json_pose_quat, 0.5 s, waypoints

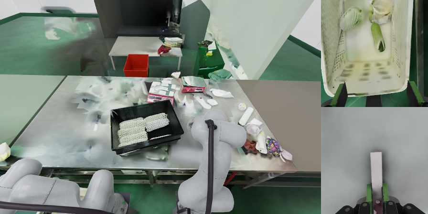R 508 -425 15, 9 0 -100, 75 -65 7, 15. L 40 749 -165, 2 15 -99, 99 -11 0, 88. Camera -89 -26 1099, 67 -3 -74, -3 -100 2
{"right": {"position": [0.508, -0.425, 0.015], "rotation": [0.021, 0.908, 0.416, 0.040], "gripper": 0.015}, "left": {"position": [0.040, 0.749, -0.165], "rotation": [0.049, -0.743, -0.665, -0.058], "gripper": 0.088}}

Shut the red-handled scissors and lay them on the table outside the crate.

{"right": {"rotation": [0.021, 0.913, 0.404, 0.051], "gripper": 0.045}}
